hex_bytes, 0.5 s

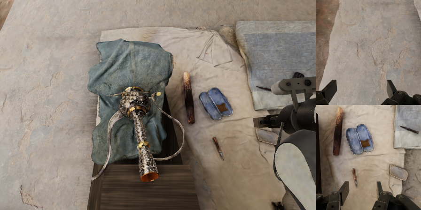R 300 564 179, -4 96 27, 100 2 8, 52. L -749 483 186, -1 89 45, 100 1 1, 88. Camera 872, -4 92 39, 100 4 0

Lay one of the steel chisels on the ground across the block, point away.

7B35E8D477F841467590F800800800800800800000
